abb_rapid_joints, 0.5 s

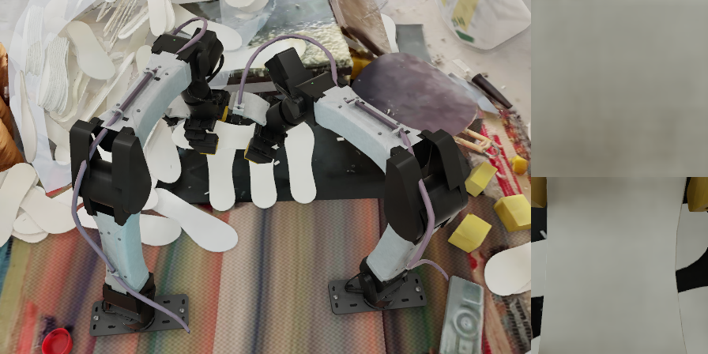R joints 26 92 74 -42 -22 -45, 325 -14 178, 24 55 -80, 96 -25 12, 84. L joints -24 112 105 -78 9 -97, 347 67 166, 2 -18 -98, 96 -28 7, 75. Camera -202 -1 893, 50 -4 -86, -9 -100 -1
T_ROB_R: MoveAbsJ [26.4,91.7,74.1,-42.2,-22.4,-44.9], vmax, fine, tool0;
T_ROB_R: g_MoveTo 84.4;
T_ROB_L: MoveAbsJ [-23.9,111.6,104.6,-77.9,9.3,-97.3], vmax, fine, tool0;
T_ROB_L: g_MoveTo 74.6;

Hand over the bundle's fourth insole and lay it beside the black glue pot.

T_ROB_R: MoveAbsJ [26.4,92.0,74.0,-42.3,-23.0,-45.4], vmax, fine, tool0;
T_ROB_R: g_MoveTo 79.0;
T_ROB_L: g_MoveTo 69.9;
